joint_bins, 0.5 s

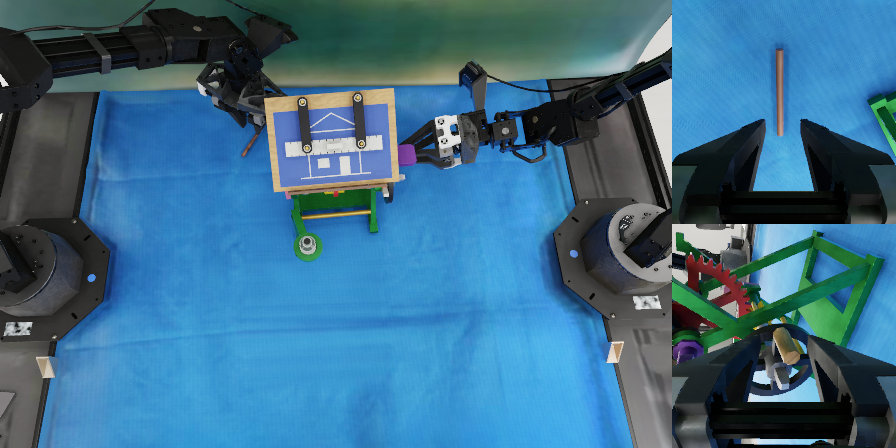R joints -50 15 56 -58 -63 94, 172 -121 95, -3 96 -29, 24 -27 -93, 35. L joints 39 21 8 -1 61 -22, 266 136 58, 0 0 -100, -49 -87 0, 26. Camera -207 3 771, 36 -1 -93, -3 -100 0

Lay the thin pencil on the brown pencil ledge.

127 128 128 127 128 128 139 128 128 128 128 128 128 93
